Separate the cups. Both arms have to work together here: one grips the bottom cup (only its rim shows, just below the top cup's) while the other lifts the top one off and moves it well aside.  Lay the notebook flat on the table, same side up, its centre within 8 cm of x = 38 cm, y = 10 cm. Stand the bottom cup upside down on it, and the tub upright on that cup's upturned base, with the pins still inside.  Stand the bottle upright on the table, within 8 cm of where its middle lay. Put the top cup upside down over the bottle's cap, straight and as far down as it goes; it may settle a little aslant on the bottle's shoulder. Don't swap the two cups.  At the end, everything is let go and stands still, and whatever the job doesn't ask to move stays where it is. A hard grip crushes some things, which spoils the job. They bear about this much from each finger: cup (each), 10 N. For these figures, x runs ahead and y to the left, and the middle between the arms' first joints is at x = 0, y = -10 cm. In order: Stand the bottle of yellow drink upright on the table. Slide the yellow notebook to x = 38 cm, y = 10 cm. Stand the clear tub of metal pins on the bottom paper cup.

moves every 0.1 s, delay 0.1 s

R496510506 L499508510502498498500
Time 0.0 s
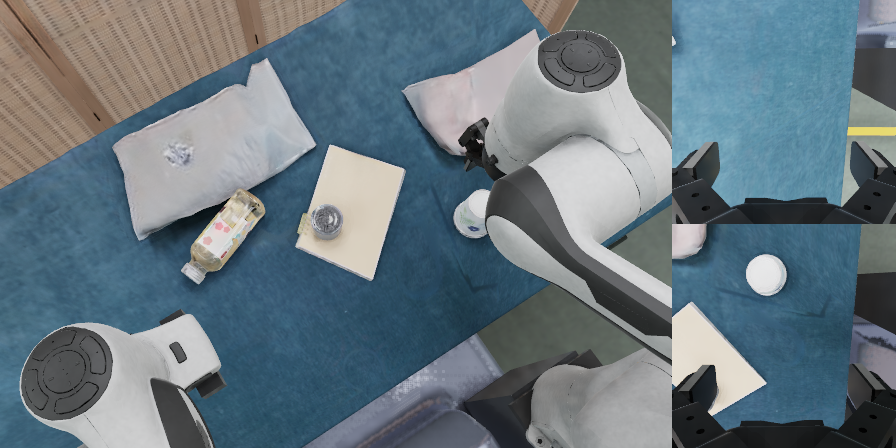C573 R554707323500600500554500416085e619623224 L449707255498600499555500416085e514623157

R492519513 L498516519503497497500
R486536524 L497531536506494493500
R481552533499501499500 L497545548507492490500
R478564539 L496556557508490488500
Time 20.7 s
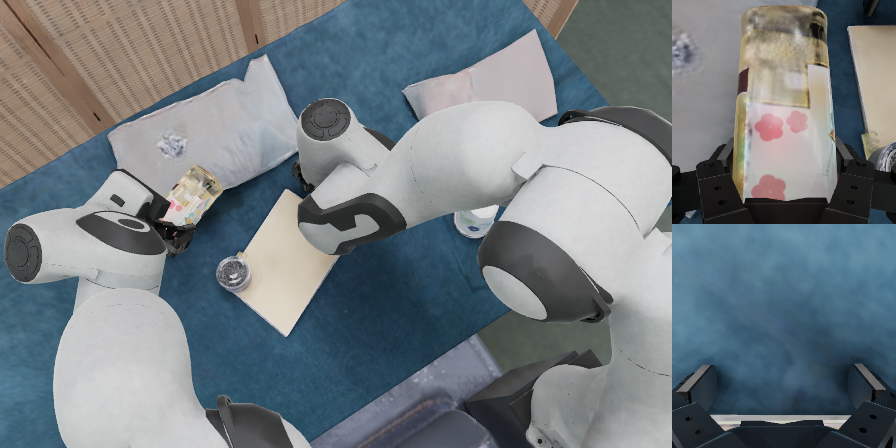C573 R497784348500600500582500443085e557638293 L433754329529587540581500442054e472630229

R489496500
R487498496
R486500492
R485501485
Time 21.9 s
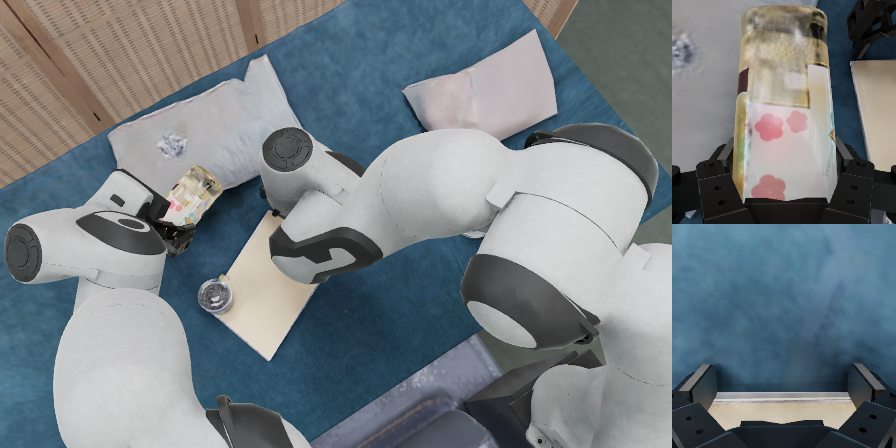C573 R483783336498600501582502443085e552640288 L433754329529587540581500442054e472630229

R486500470
R486500470
R486500471
R486500471
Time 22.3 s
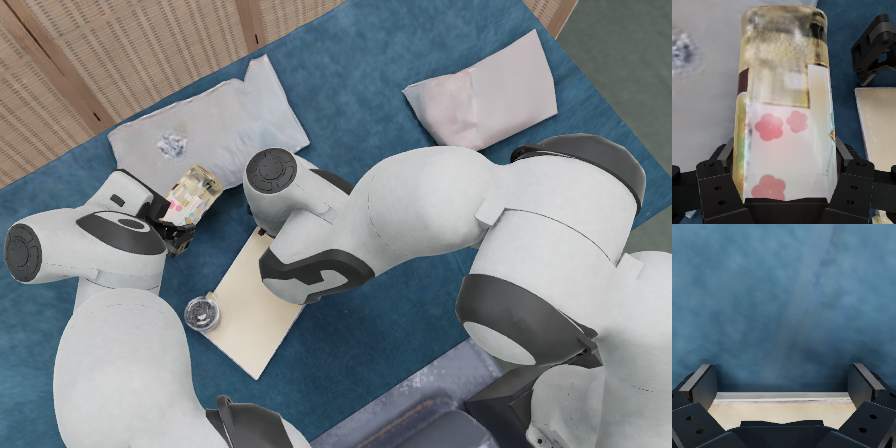C573 R477783327498600501582502443085e549640285 L433754329529587540581500442054e472630229

R485500472
R485500472
R484499472
R484499472
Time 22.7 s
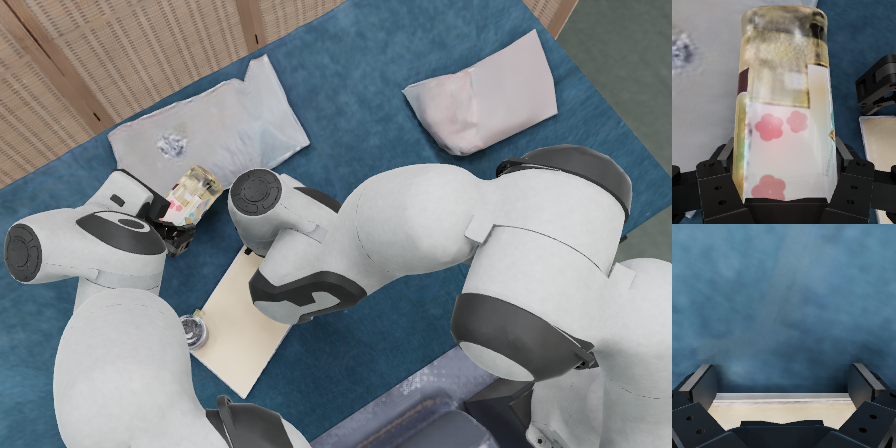C573 R472783319498600500582502442085e547640282 L433754329529587540581500442054e472630229

R485499472
R485499472
R485499472
R485498473
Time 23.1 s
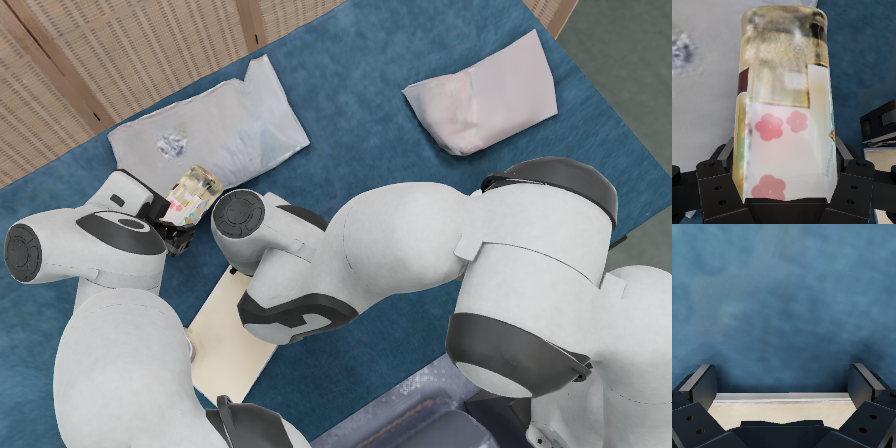C573 R467783312498600500582502442085e545641279 L433754329529587540581500442054e472630229

R485498473
R490499481
R495499489
R500499496
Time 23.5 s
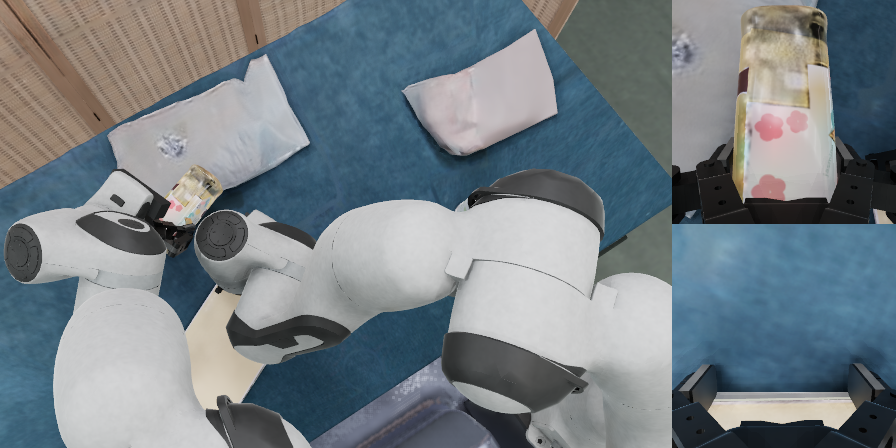C573 R462783305498600500582502443085e543641277 L433754329529587540581500442054e472630229

R503499499
R503499500
R502499500
R502499500
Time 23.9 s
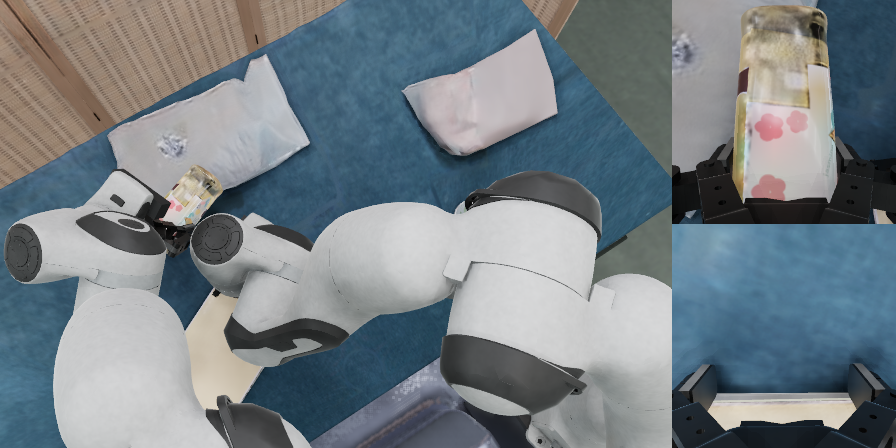C573 R462783305500600500582500443085e543642277 L433754329529587540581500442054e472630229

hold
hold
hold
hold
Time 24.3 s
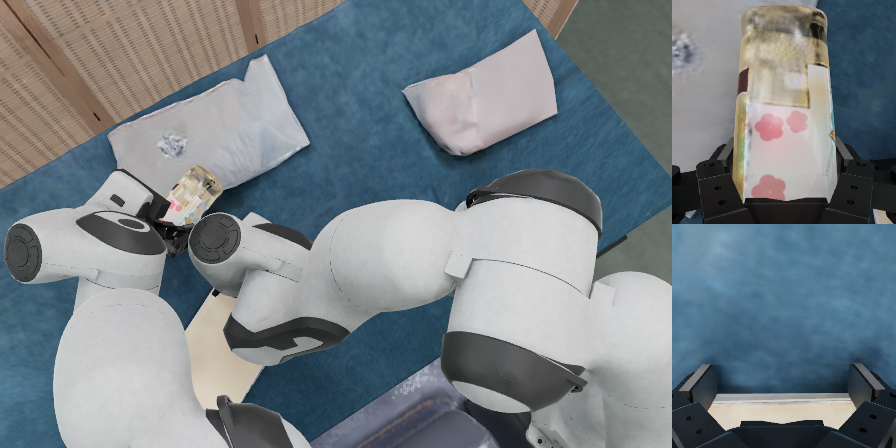C573 R463783305500600500582500443085e543641277 L433754329529587540581500442054e472630229

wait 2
R503490504
R507480510
R513463511499501501500 L502498500496501504490
R518449511499501502500 L504496499491502508490
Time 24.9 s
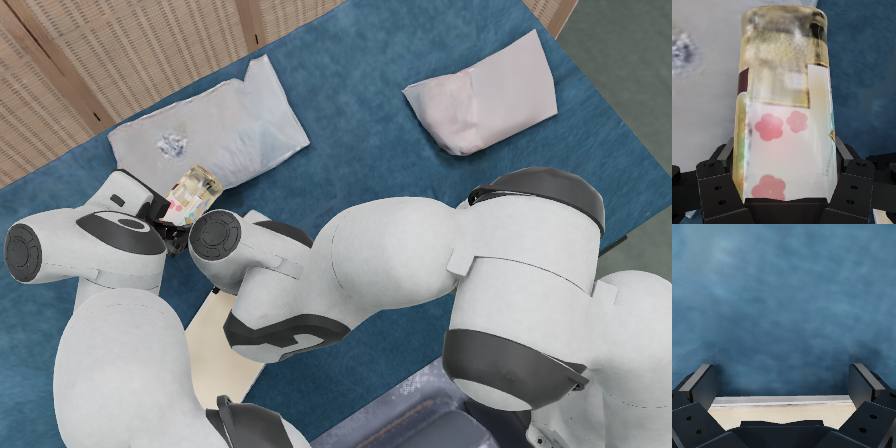C573 R463781307500600500581499442085e546639278 L433754329529587540581500441054e473630230

R540449512496504506500 L507493499484503515490
R562455513493507510500 L509489500478502520490
R581465514491509512500 L511485501475502524490
R590471518491510514500 L511483502474501526490
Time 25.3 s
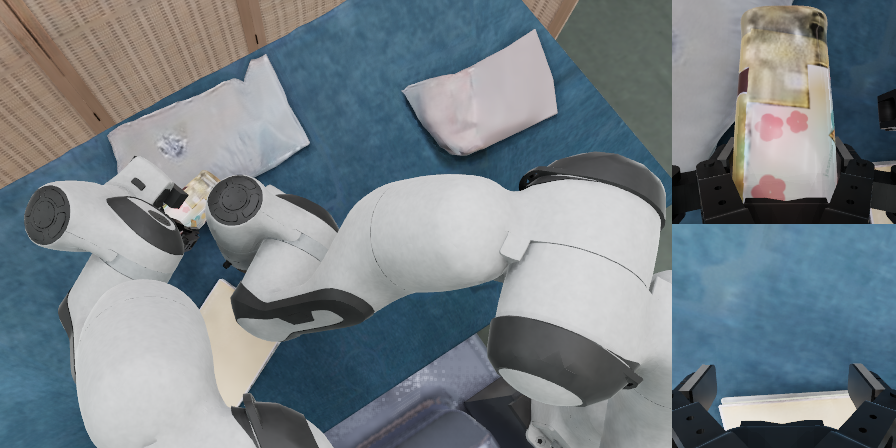C573 R470769311496600495577500437085e555632278 L436754328518595524577502437054e477630230

R592473519492510515500 L510484501473501527490
R591473518493511516500 L506486499473501527490
R589473518495511516500 L502492499472501528490
R587473518496511515500 L499498501472502529490
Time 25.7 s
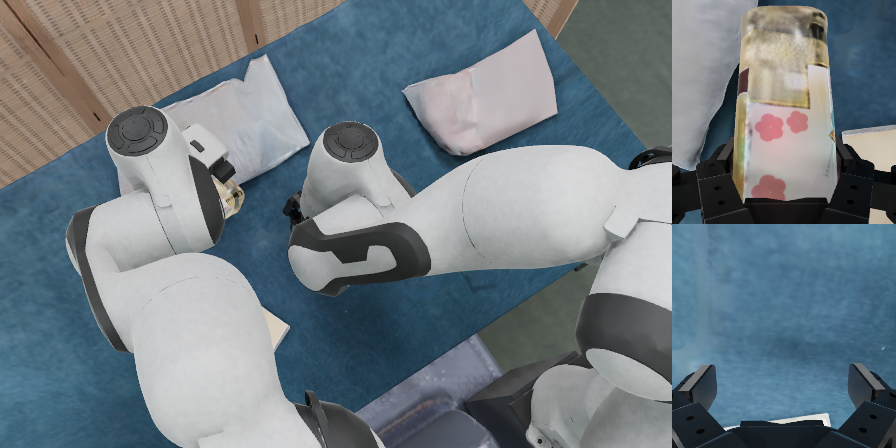C573 R497762320478596483567502426085e573622276 L443748327491599495572503431054e487630233

R586473517495511514500 L497509504472502531490
R585472515494511514500 L497517506472502532490
R584472516493511515500 L497523508472502533490
R582472516493511516500 L496524509472503533490
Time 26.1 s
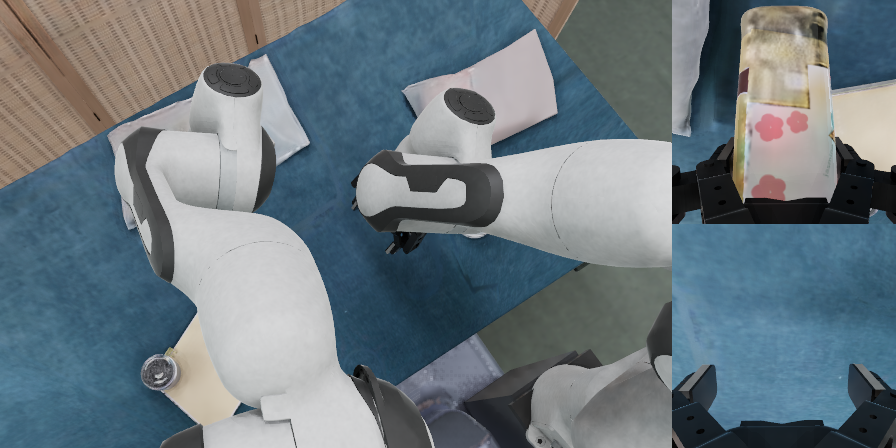C573 R522756327465591479556503417085e586617270 L447750324466589469568501427054e495637242

R581477515493512516500 L495523511472504533490
R579483515493512516500 L495520512473504534490
R575498515494512516500 L493516513477503531490
R572511515494512516500 L492512514481503528490
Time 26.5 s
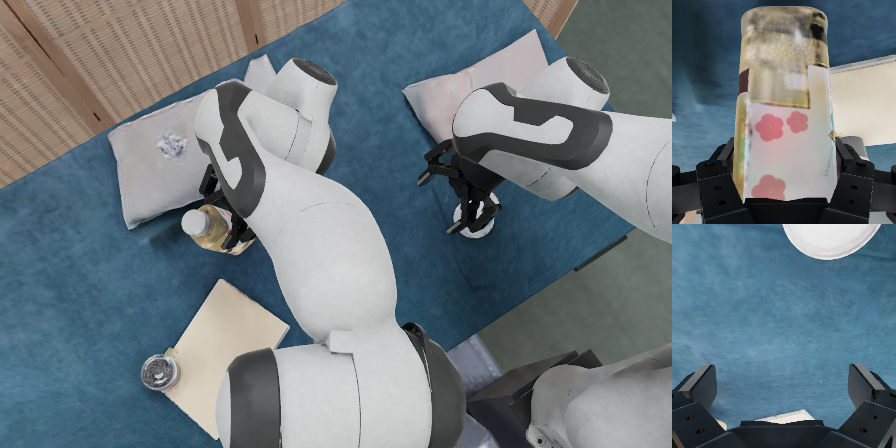C573 R547751334450583477544502410085e595616268 L450757324444566450564496423054e503651254

R568524515494511515500 L489505513488502521490
R564533517493511515500 L487499512494501515490
R553534518494509513500 L486494510498500511490
R543532520496507511500 L485493508499500509490
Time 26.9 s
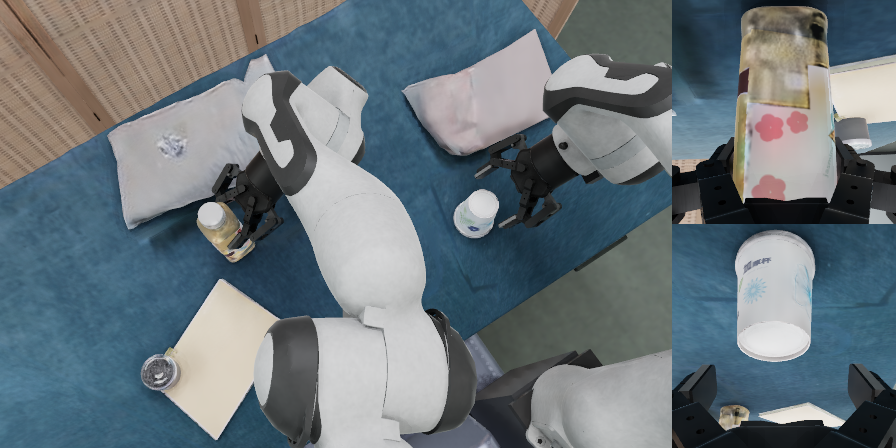C573 R569757337436574477533499406085e599618276 L451760326436555446563496422054e508662259

R524523517498504507500 L486493506499500508490
R509514513500502505500 L488494505499500508490
R499507509502500503500 L491497504499500507490
R496502507503500503500 L495500503500500505490
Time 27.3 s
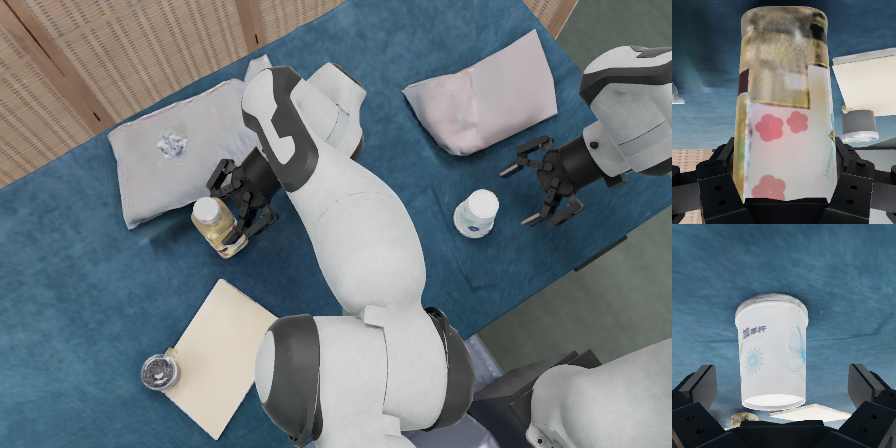C573 R576762340433570477529496404085e600621286 L449758327434552446563498422054e508664260

R496500505503500503500 L498501501
R496500504503500502500
R497501503503500502500
R499502502 L500498499
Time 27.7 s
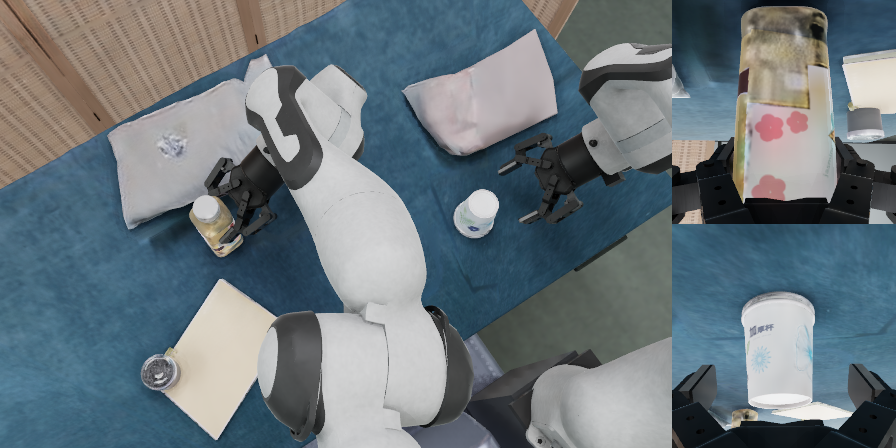C573 R575762341431569478530498404085e599621287 L448759327432549446563500422054e508666261

R500502501 L500498499
R501502500
hold
hold
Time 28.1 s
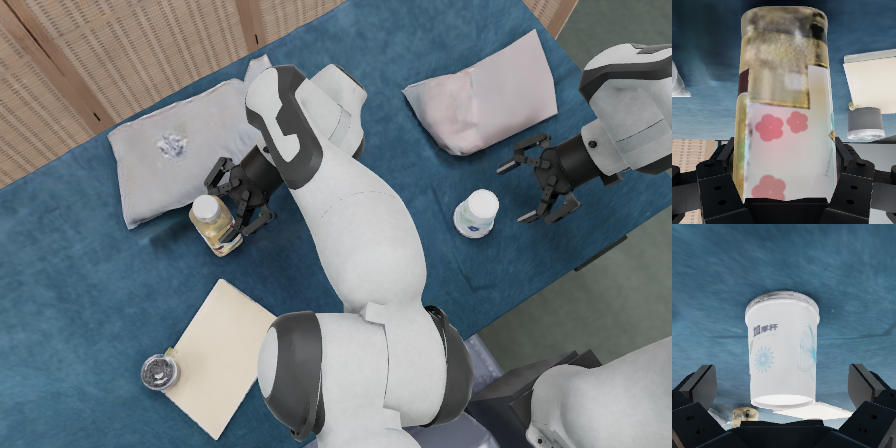C573 R575763341431569479530500404085e599622288 L447759327432549446563500422054e508666261

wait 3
L501502499
L501505499
L501508499
L501511499
L501511499
L501511499
L501510500500500499530
L501510501500500499530
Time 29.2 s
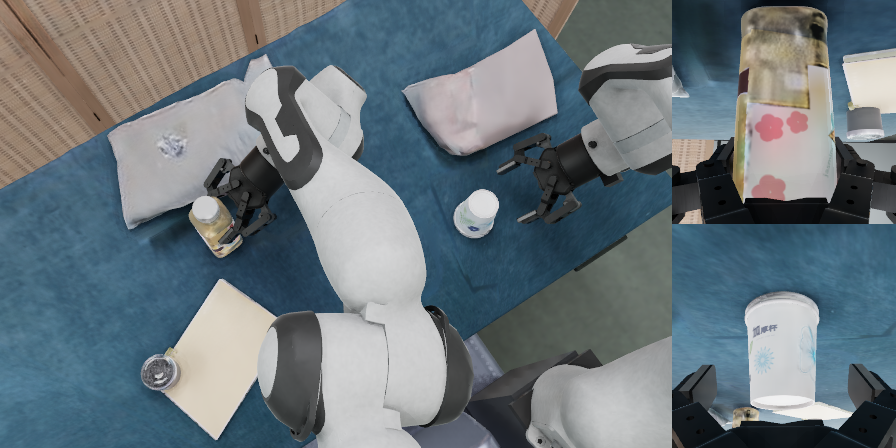C573 R574763341431569478530500405085e599622288 L447759327432549445563500422054e508666261

L501510501500500499530
L501510501500500499521
L501510501500500499513
L501509501
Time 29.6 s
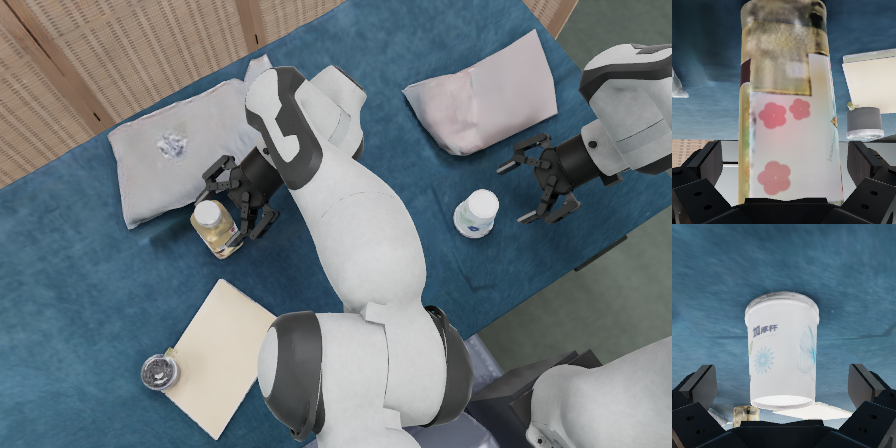C573 R574763341431569478530500405085e599622288 L447759327432549445563500422085e508666261

L501508501
L501506502
L500504503
L500502504
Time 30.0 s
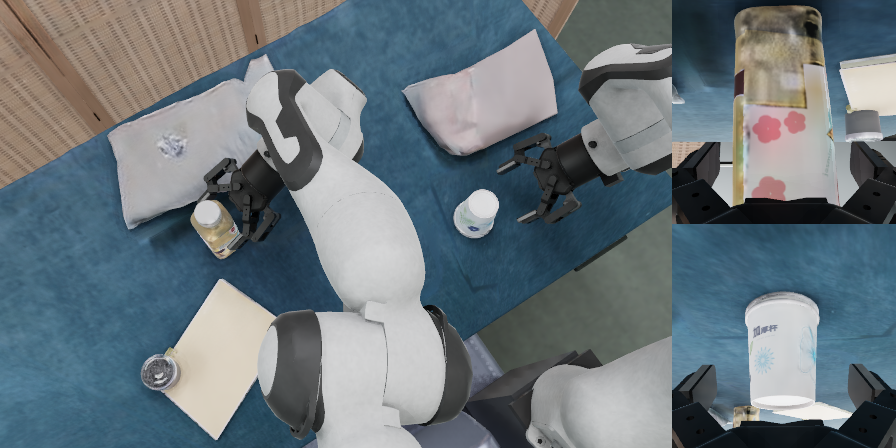C573 R575763341431569479530500404085e599622288 L448761326432549445563499422085e508667261

L500501503
hold
hold
L509495505
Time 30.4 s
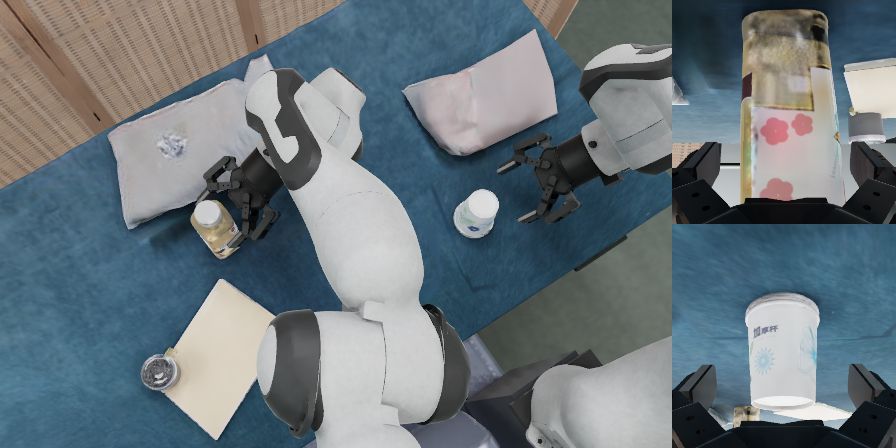C573 R575763341431569479530500404085e599622288 L447761327432549445563500422085e508667262

L516490511
L527481520
L535473526
L537470527
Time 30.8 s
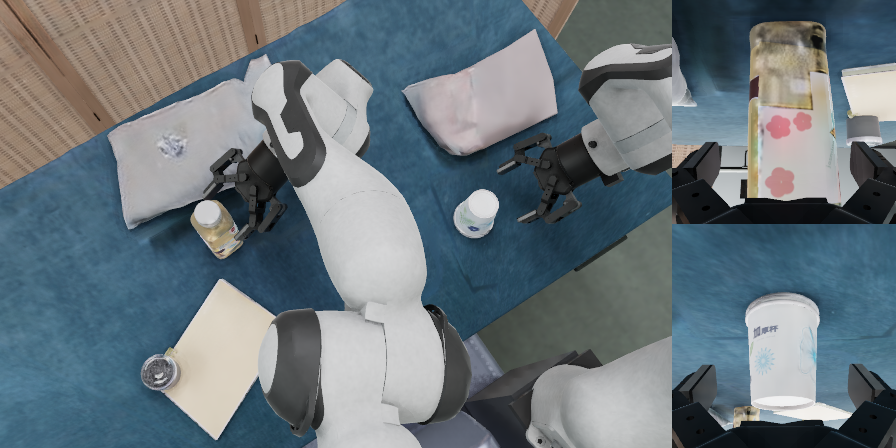C573 R575763341431569479530500404085e599622288 L453758332433551446563501422085e508669262

L536472527
L524481518497500500500
L513490510496500500500
L504496503496500500500
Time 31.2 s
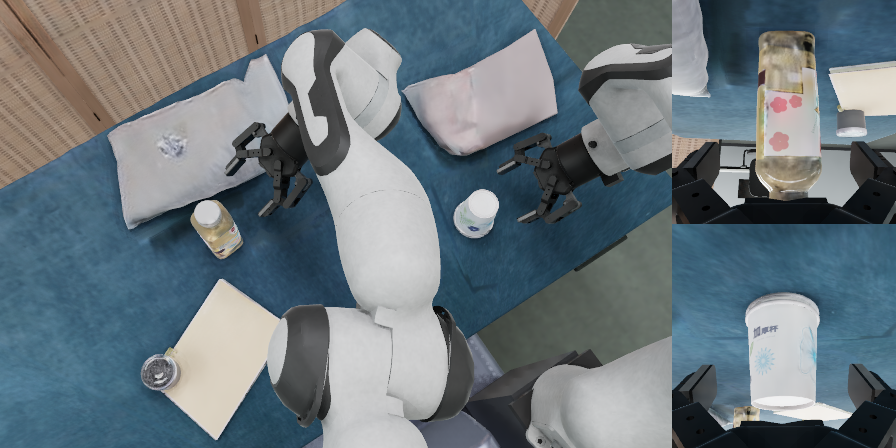C573 R575763341431569479530500404085e599622288 L462751339433552447563503423085e510674263

L500498499496500500500
L499497498496500500500
L499495497496500499500
L499494499497501499500
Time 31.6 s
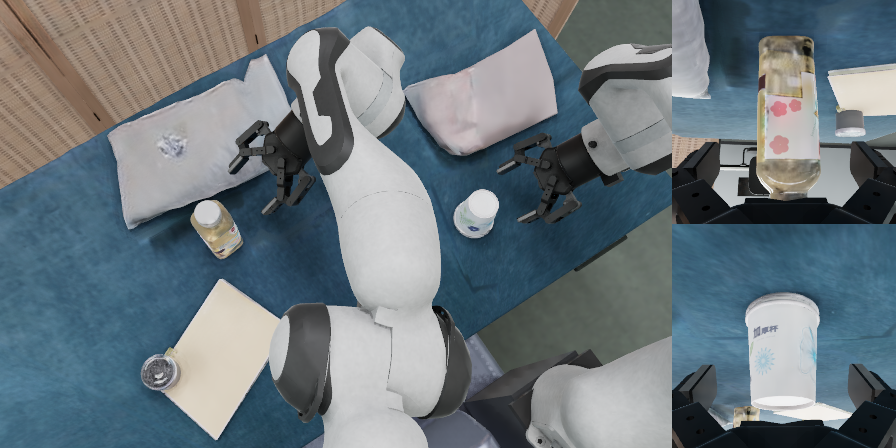C573 R575763341431569479530500404085e599622288 L462752339433551446564501423085e510676264

L500495500
L500497500
hold
hold
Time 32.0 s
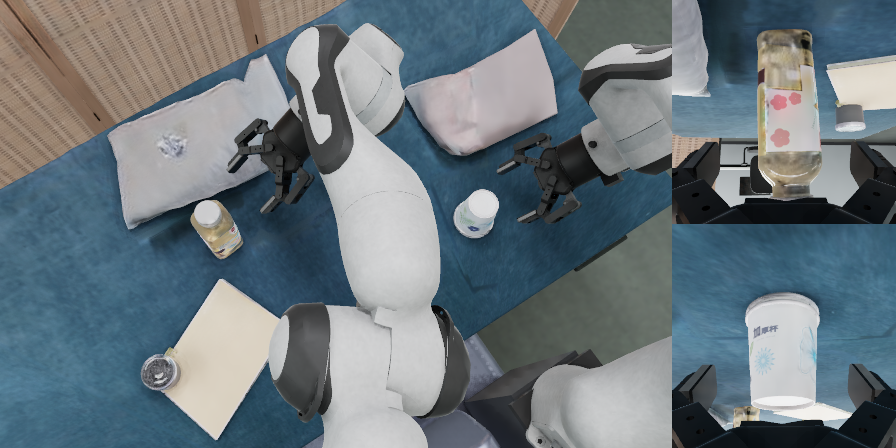C573 R575763341431569479530500405085e599622288 L462751339433551445563499422085e510676264

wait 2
L496500508499506499500
L492500518499512496500
L484500534499522493500
L477500546499529490500
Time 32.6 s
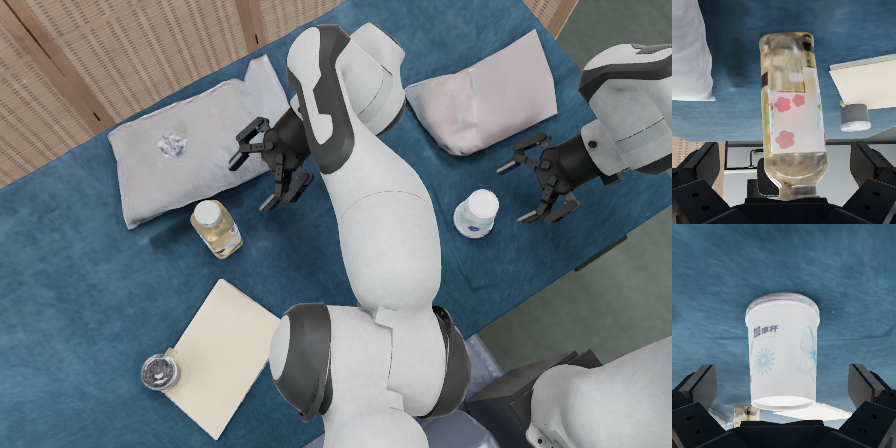C573 R575763341431569479530500404085e599622288 L461751343431552450556496417085e509676264

L473499551499534489500
L472498551498535487500
L472496550498536486500
L475496549498536484500
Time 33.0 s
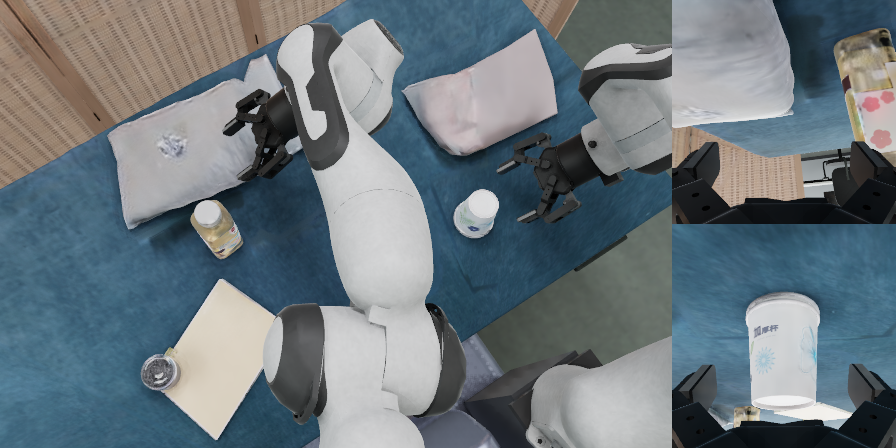C573 R575763341431569479530500404085e599622288 L454752358424558471529491405085e507674264

L475498546497536484500
L475500543497536484500
L470505534497537484500
L465509527498537484500
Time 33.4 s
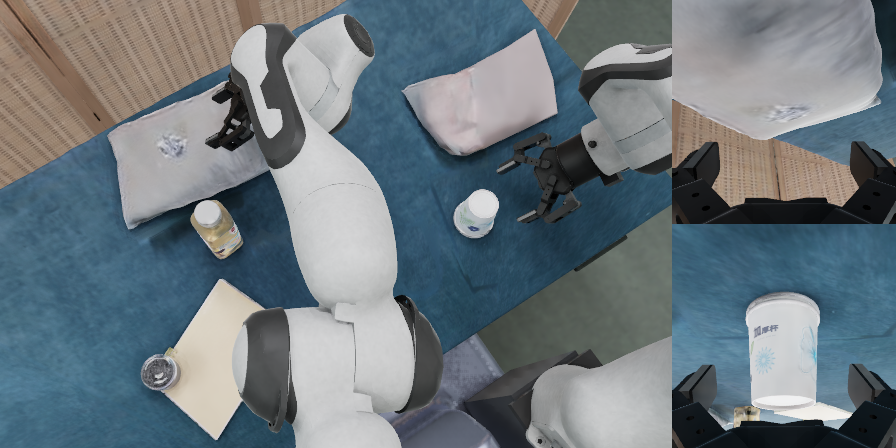C573 R575763341431569479530500404085e599622288 L444753374427568496492486401085e499670263

L460513518498537484500
L458515512498537483500
L458515510498537483500
L460515510499538483500
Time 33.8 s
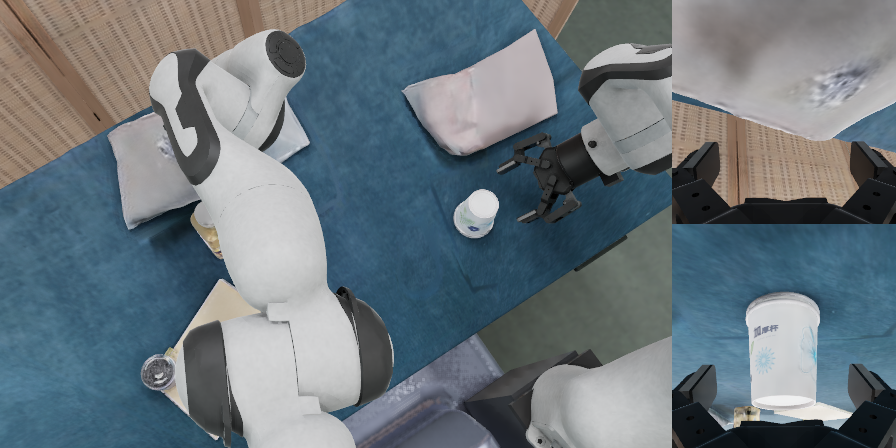C573 R575763341431569479530500404085e599622288 L425759382442579519452486414085e483667261

L462513512499537483500
L464513515500537483500
L471511518502533485500
L476509523503528487500
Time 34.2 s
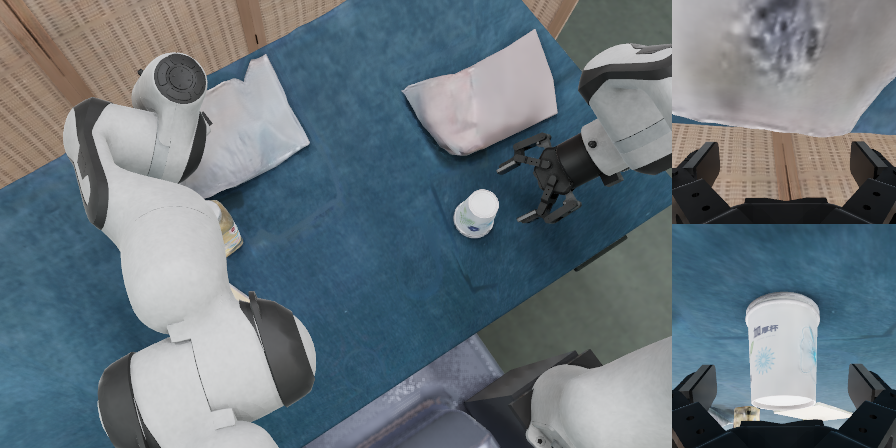C573 R575763341431569479530500404085e599622288 L410764381465589530423491437085e465670258

L489504523505519492500
L502500523505511495500
L511496520505506497500
L516492519504504497500
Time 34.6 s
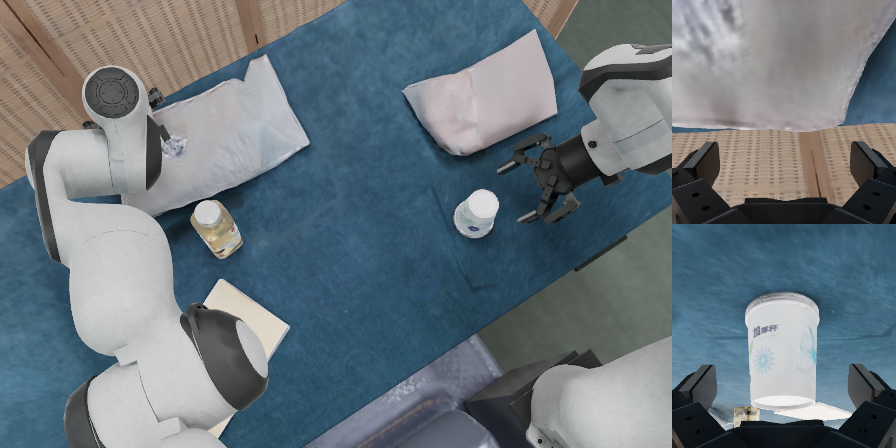C573 R575763341431569479530500404085e599622287 L404768383475590535415496448085e456677256

L515489516504503498500
L511489513504502498500
L508491509503501498500
L504495505
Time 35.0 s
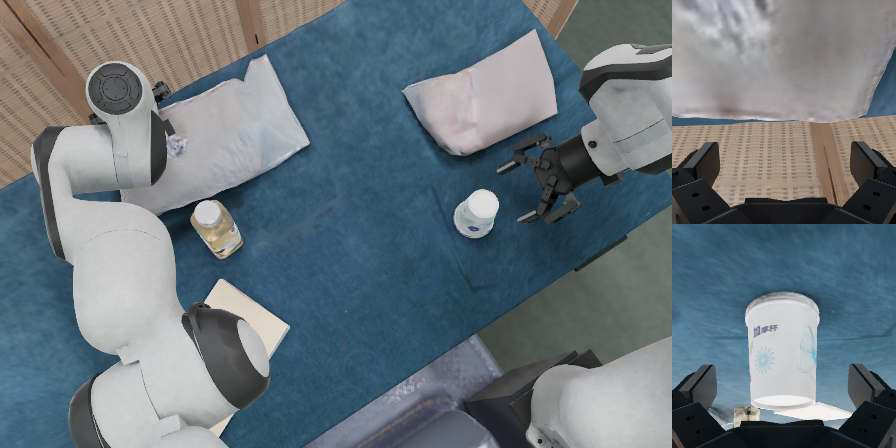C573 R575763341431569479530500404085e599622287 L407766387477589538414499450085e456678256

L501499502
hold
L499502499
hold
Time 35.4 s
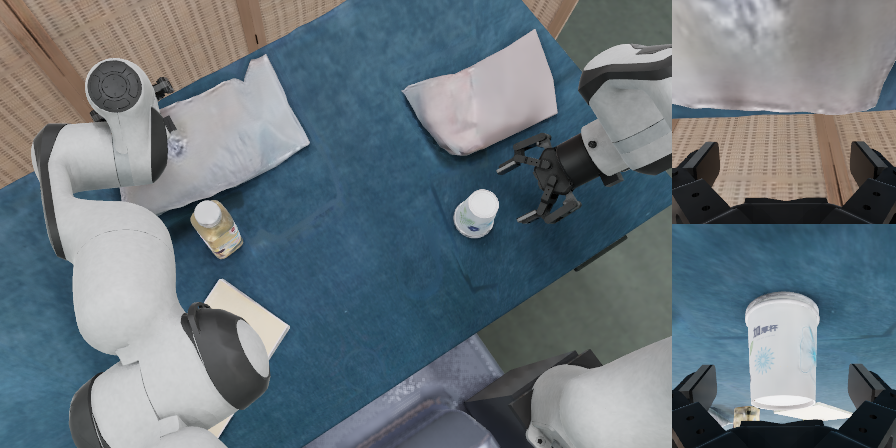C573 R575763341431569479530500404085e599622287 L407765387477589539414500450085e456678256

hold
hold
hold
hold
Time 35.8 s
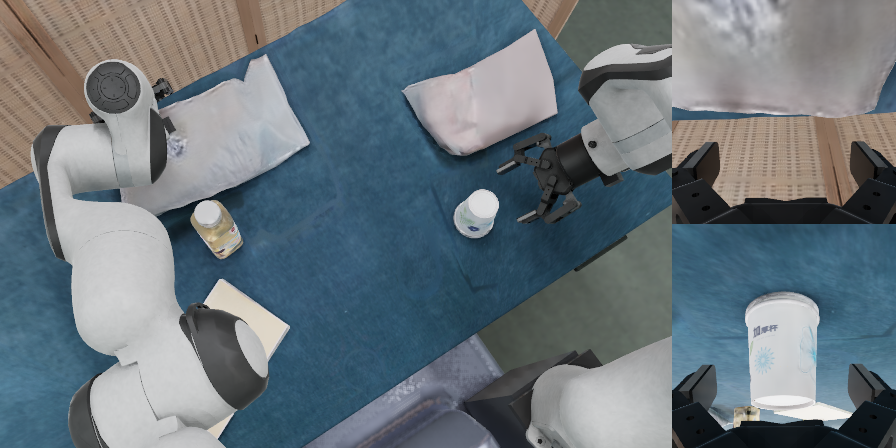C573 R575763341431569479530500404085e599622287 L407766387478589539414500450085e456678256

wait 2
L497510505
L494520510
L492529514
L492535516
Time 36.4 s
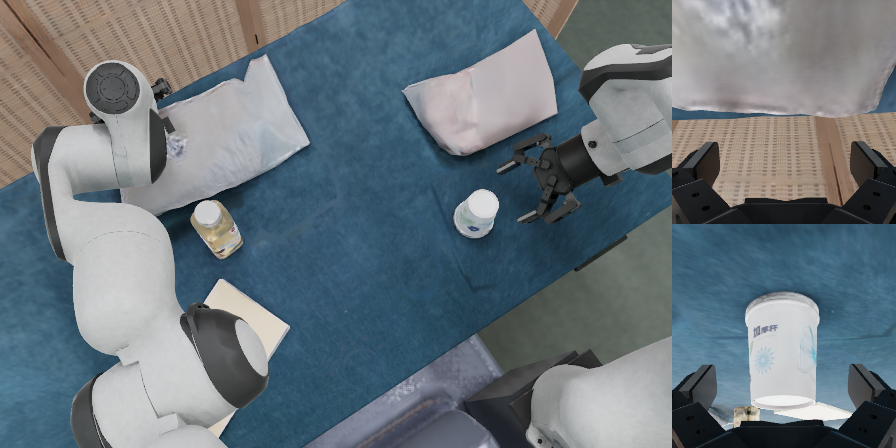C573 R575763341431569479530500404085e599622287 L406769388478589539413501450085e456683257

L494533516
L495528515
L499517508
L502508502
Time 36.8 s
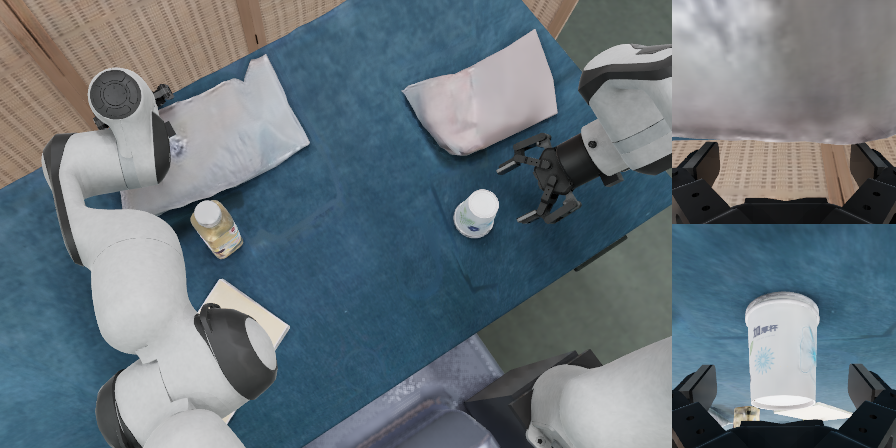C573 R575763341431569479530500404085e599622287 L404777391479589539413501450085e457694259

L505501496
L507496494
L509496489
L509496484
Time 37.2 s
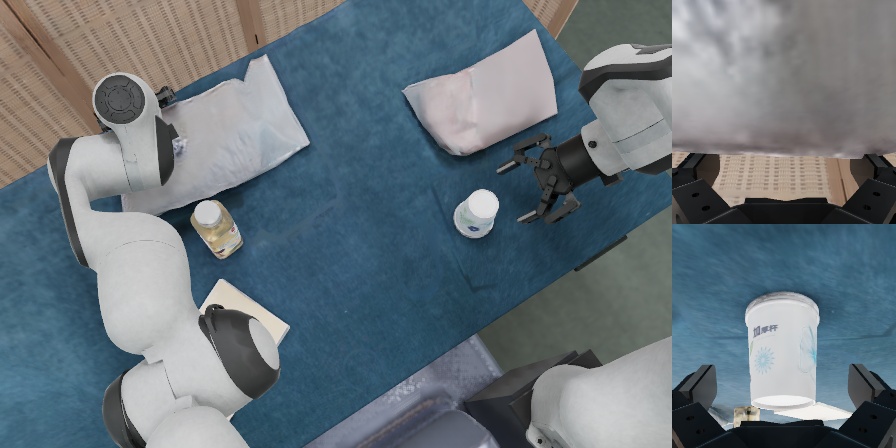C573 R575763341431569479530500404085e599622287 L405780391479589541413502451085e457697259

L508495480498498501500
L508495478497498501500
L506495479497498502500
L504496482497498502500
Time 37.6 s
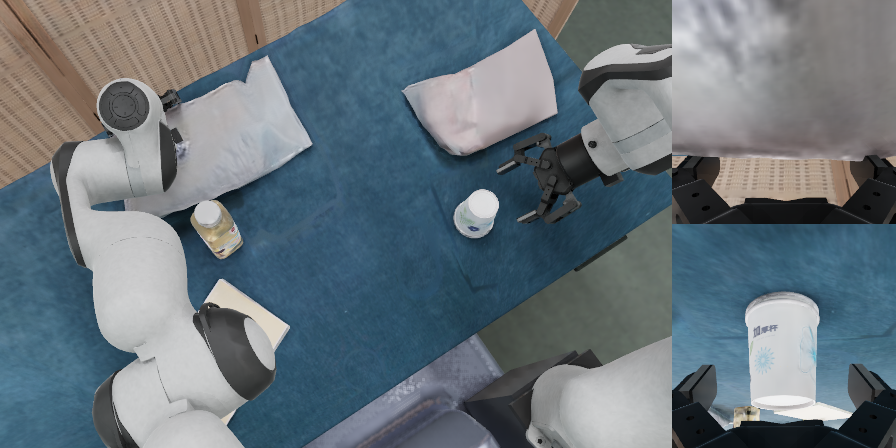C573 R575763341431569479530500404085e599622287 L408779390479589542412502452085e456691259

L501487486497497502500
L499479490497497501500
L498464492498497501500
L498453491497497501500
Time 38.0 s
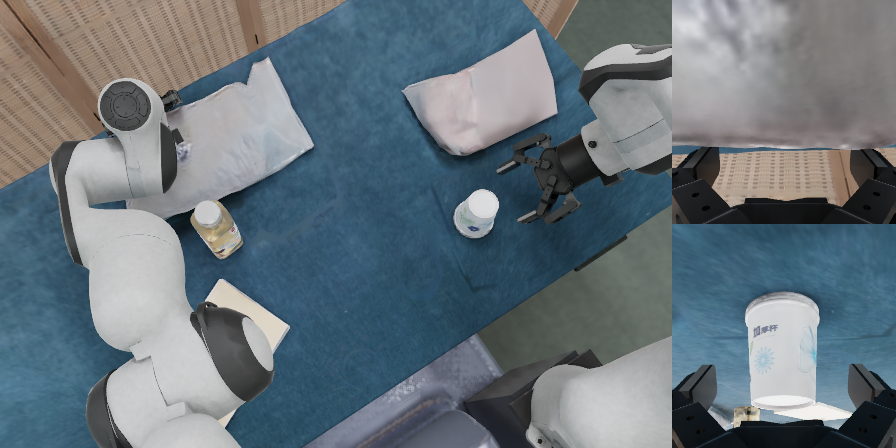C573 R575763341431569479530500404085e599622287 L408776390479588542412502452085e456687258

L500452488496497501500
L503455486496497500500
L505470485496498499500
L505485484496498499500
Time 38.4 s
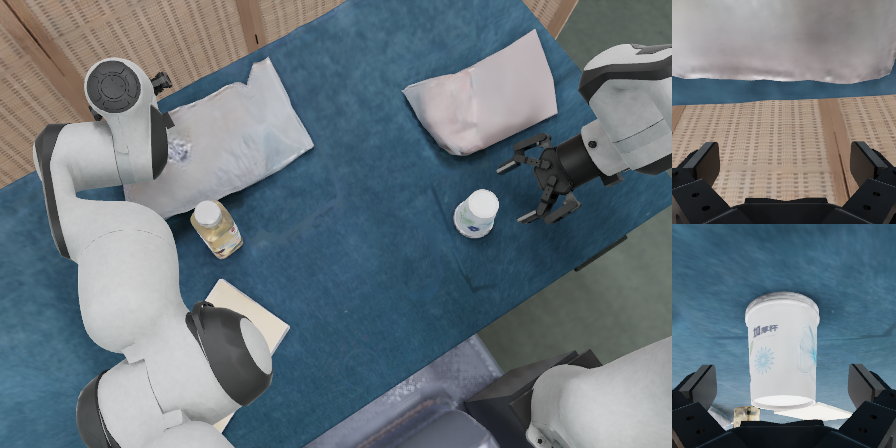C573 R575763341431569479530500404085e599622287 L407762391477588543412501452085e456681257

L505496484496498499500
L504502485496497499500
L504501487496497499500
L503499488497497499500
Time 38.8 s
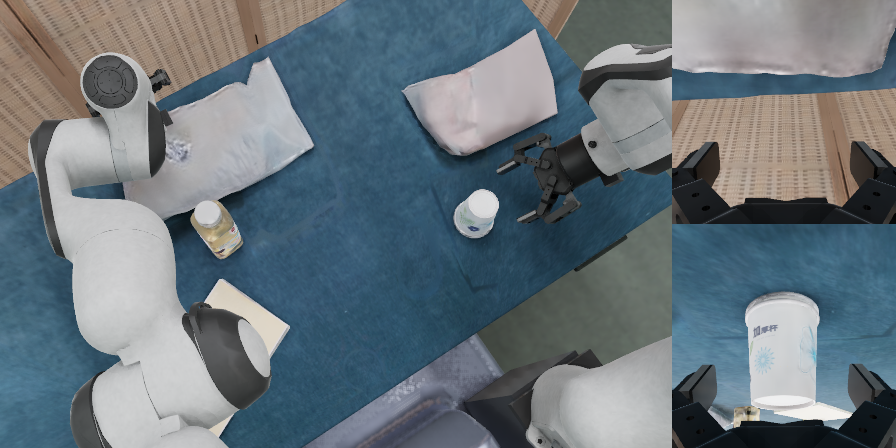C573 R575763341431569479530500404085e599622287 L407761390478588542413501451085e456677256

L503498489497498499500
L502499490497498500500
L502501493
L501502496
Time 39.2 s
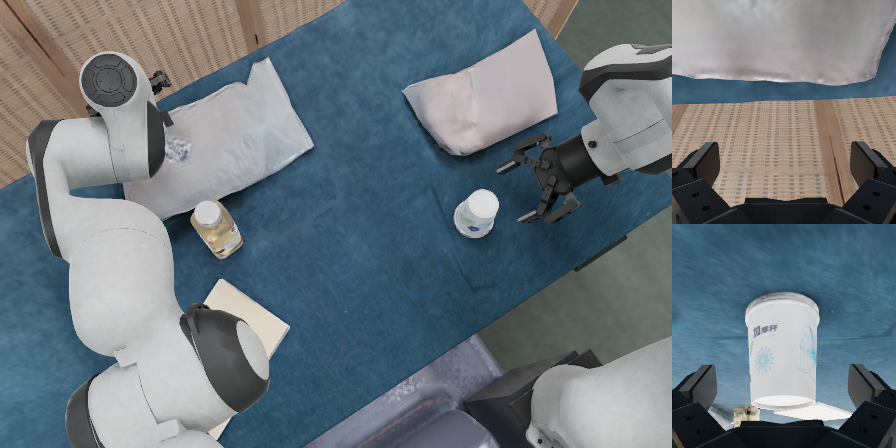C573 R575763341431569479530500404085e599622287 L408760387478589539414501450085e456675256

L500503499
L499503501
L498502501
L498500502
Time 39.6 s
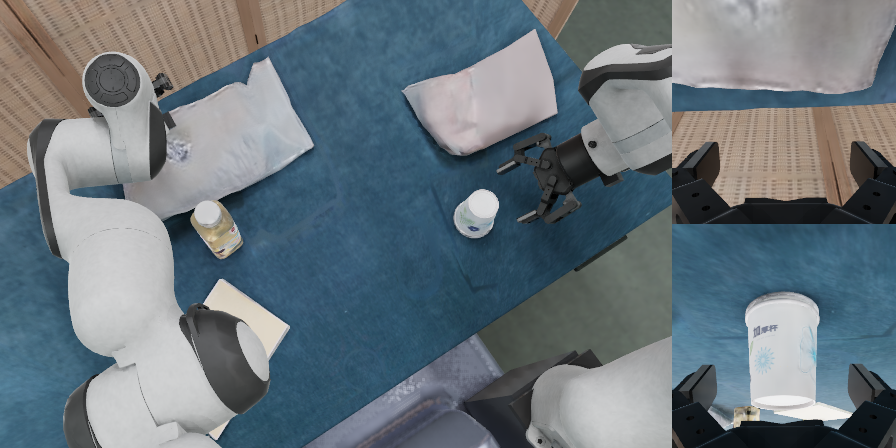C573 R575763341431569479530500404085e599622287 L408761386477590538414500449085e456674255

L498500502
L499500503
L499500503
L499500503
L499500503
L499500503
R494508498 L499495490500498495500
R487516496 L499491478499496490500
R479524493 L499484455496492481500
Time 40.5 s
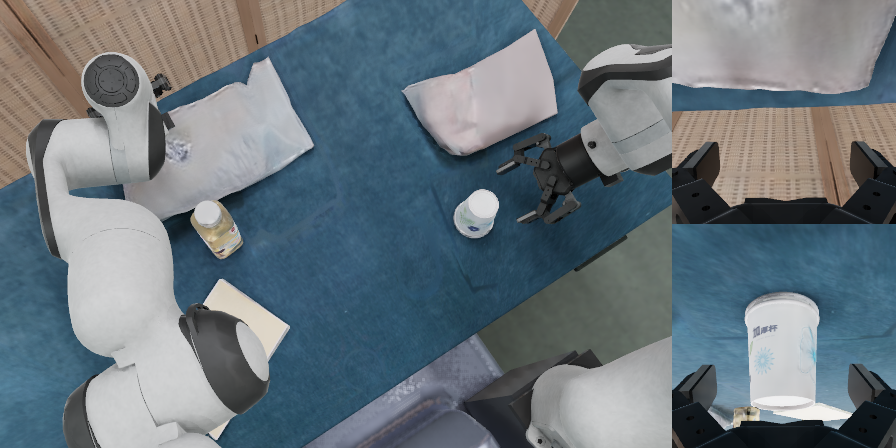C573 R574763341431569479529500404085e599622288 L407761386478590538414500449085e456673254

R474530492 L501477434494490474500
R474533492 L506472419492488468500
R476532493 L512469410491489466500
R482527495 L526475411491489464500
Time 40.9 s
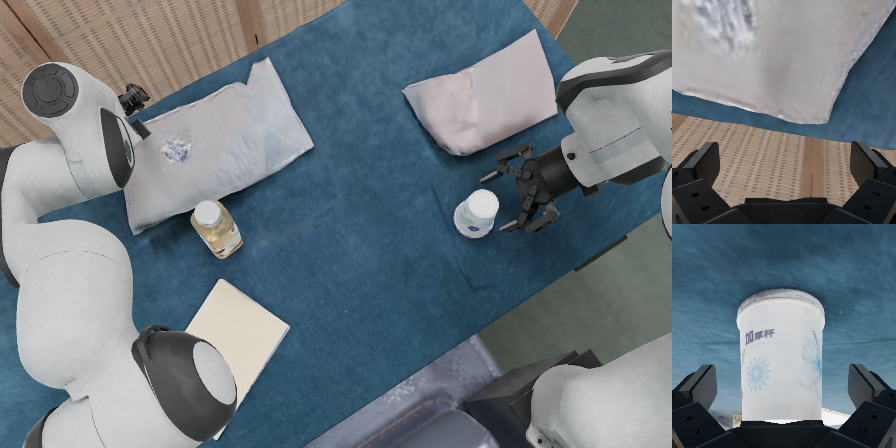C573 R566770338431569479528499404085e596624291 L403755368498595531427520434085e448662244

R487521497 L538482415492490464500
R491516500 L549490421492489464500
R494512502 L556495426493489464500
R495509503 L558497429493489464500
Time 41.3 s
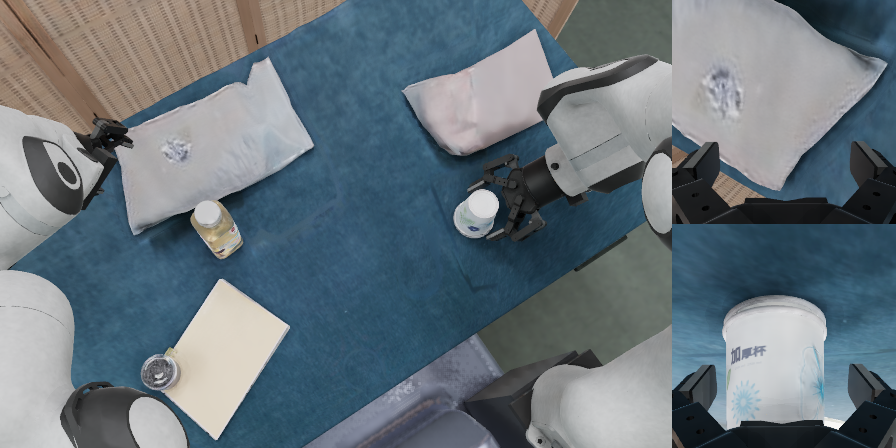C573 R563774336431569478529499404085e594625295 L410751346529593525449537422085e442651230

R496507504 L557496431493488464500
R497507504 L554495432493487464500
R497506504 L552493432494486464500
R497506504501499500477 L552492433494485464500
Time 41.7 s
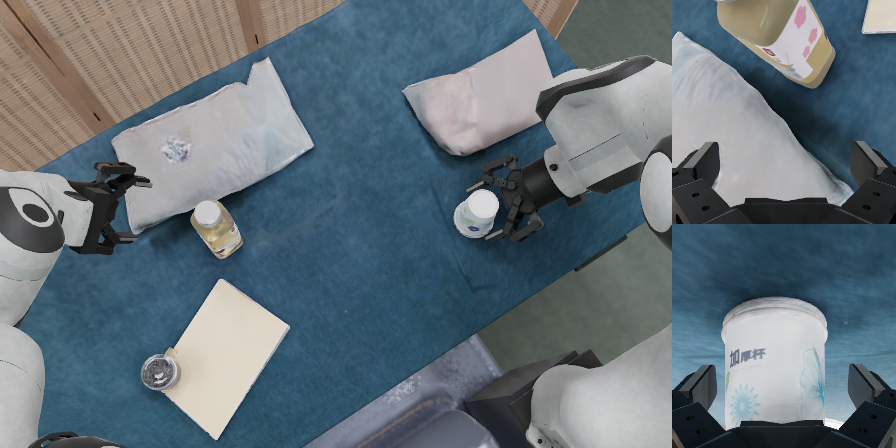C573 R563774336431569479529499404085e594626295 L423751327557579524476543413085e439646219

R497506503501499500477 L552491434494485465500
R498505503500499500481 L551491435494485465500
R500504503500499500490 L551491436494485465500
R502502502 L553492438493484465500
